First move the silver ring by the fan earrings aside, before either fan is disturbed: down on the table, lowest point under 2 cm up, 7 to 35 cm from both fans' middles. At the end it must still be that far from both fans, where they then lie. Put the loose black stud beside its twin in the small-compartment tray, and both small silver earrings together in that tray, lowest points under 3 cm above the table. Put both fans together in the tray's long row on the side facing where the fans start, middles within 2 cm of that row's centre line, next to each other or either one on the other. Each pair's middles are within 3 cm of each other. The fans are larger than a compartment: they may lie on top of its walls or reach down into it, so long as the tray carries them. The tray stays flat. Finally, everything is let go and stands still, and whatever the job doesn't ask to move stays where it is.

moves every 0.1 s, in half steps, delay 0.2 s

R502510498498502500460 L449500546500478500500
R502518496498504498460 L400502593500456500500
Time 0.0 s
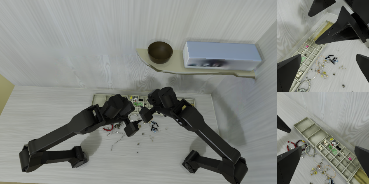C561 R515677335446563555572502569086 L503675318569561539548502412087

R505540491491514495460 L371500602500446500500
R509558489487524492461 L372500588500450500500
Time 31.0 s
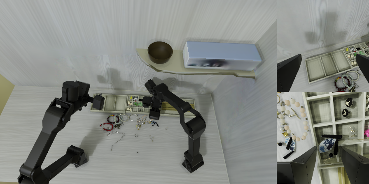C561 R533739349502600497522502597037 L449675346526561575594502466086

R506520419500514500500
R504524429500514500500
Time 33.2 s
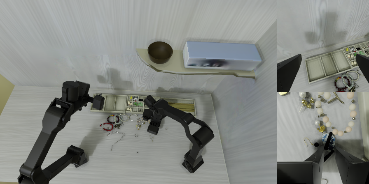C561 R534748330501600498535501593014 L449675346526561575594502466086

R502474498
R500452500
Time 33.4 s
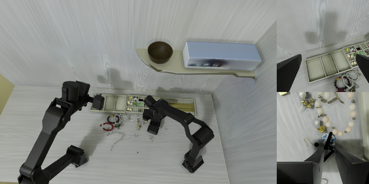C561 R533748330501600498535501594014 L449675346526561575594502466086

R500438500
R500446502
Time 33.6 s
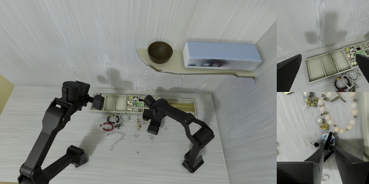C561 R534745329502600497535502594014 L449675346526561575594502466086

R500464500
R498482502
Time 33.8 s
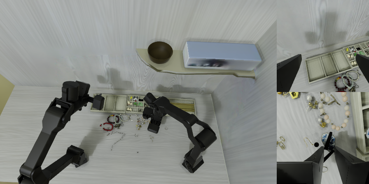C561 R534738329502600497535502594014 L449675346526561575594502466086

R500492502
hold
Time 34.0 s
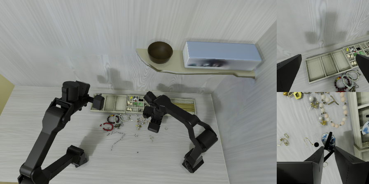C561 R534736329502600497535502594014 L449675346526561575594502466086

hold
hold
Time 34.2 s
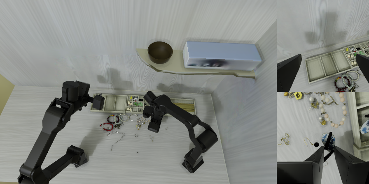C561 R534736329502600497535502594014 L449675346526561575594502466086

R498498516502506500500
R498498532502512500500
R499496557500516500500
R499496573500516500500
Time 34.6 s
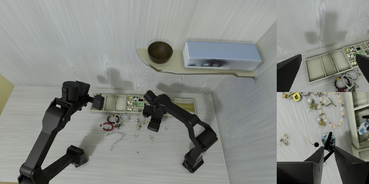C561 R533735331502600497537502593014 L449675346526561575594502466086

R497496579500518500500
R499500575500518500500
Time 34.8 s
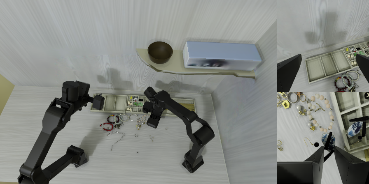C561 R533735339501600497544502590014 L449675346526561575594502466086

R500510554500514500500
R501518538500512500500
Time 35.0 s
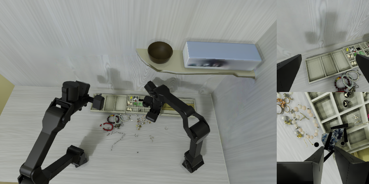C561 R533735347501600497549502587014 L449675346526561575594502466086

R500522518500506500500
R499520506
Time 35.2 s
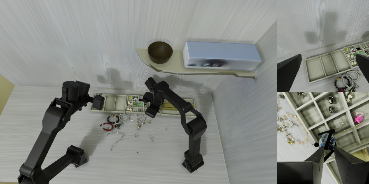C561 R533737351501600497553502585014 L449675346526561575594502466086

R500512500500500500514
R502504500500500498507
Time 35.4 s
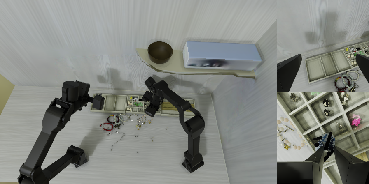C561 R533738352501600497554502584014 L449675346526561575594502466086

hold
R500500500500500500494
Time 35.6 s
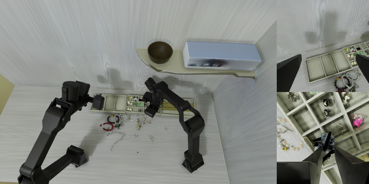C561 R533739352501600497554502584022 L449675346526561575594502466086

R500502500500500500506
hold
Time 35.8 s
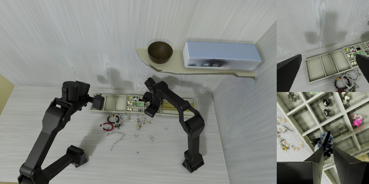C561 R533739352502600497554501584018 L449675346526561575594502466086

hold
hold
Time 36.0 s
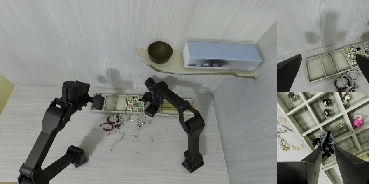C561 R533740352502600497554501584021 L449675346526561575594502466086

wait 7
R500484500
R500468500
R505448489500500500539
R512434478500500500539
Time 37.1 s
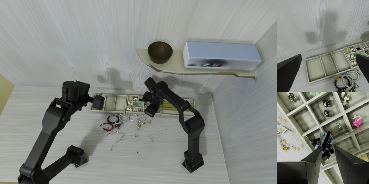C561 R533737352502600497554501584021 L449675346526561575594502466086

R523438457500500500526
R531450442500500500505
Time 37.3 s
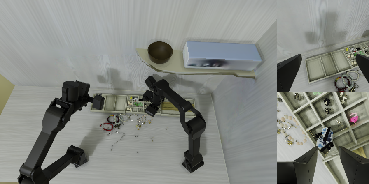C561 R534731350502600497554501584056 L449675346526561575594502466086

R532466444
R527472452
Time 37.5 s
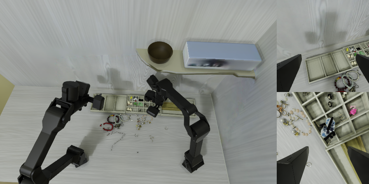C561 R536726346502600497554501584062 L449675346526561575594502466086

R520482467
R513486476
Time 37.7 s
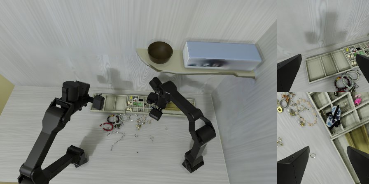C561 R539723341502600497553501585060 L449675346526561575594502466086

R507494489
R503498496
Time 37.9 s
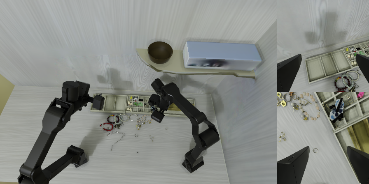C561 R541721337502600497553501584060 L449675346526561575594502466086

hold
hold
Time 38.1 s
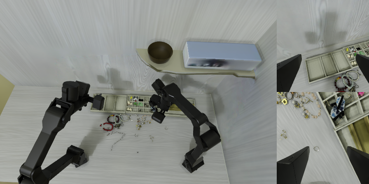C561 R541720337502600497553501584060 L449675346526561575594502466086

hold
hold
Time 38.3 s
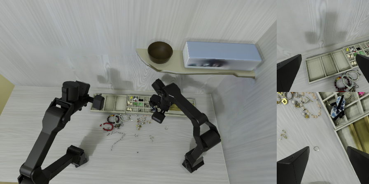C561 R541720337502600497554501584060 L449675346526561575594502466086

hold
hold
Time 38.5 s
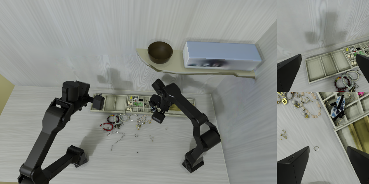C561 R541720337502600497554501584060 L449675346526561575594502466086

hold
hold
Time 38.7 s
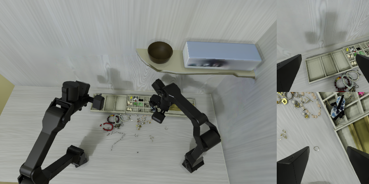C561 R541720337502600497554501584060 L449675346526561575594502466086

hold
hold
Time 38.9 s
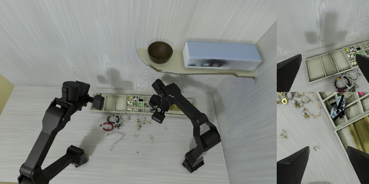C561 R541720337502600497554501584060 L449675346526561575594502466086

hold
hold
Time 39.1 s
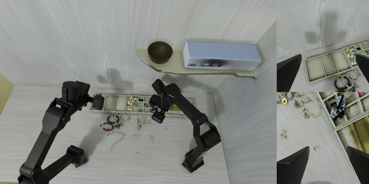C561 R541720337502600497554501584060 L449675346526561575594502466086

hold
hold
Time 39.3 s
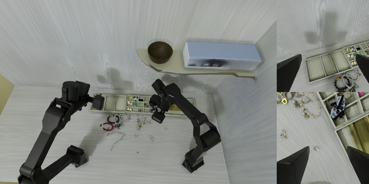C561 R541720337502600497554501584060 L449675346526561575594502466086

done
